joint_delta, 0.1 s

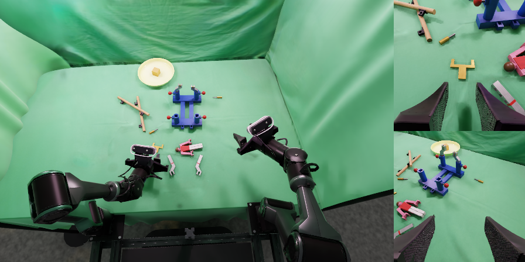R joints -15 56 -22 75 38 -99, 265 -230 175, 72 43 -54, 52 -86 1, 69. L joints -65 90 -18 -72 -41 24, 232 123 40, 74 -15 -65, -20 -98 0, 39. Camera -89 -36 883, 45 -2 -89, -3 -100 1

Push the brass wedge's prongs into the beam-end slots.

R500500500500500500501 L521529495551496457500
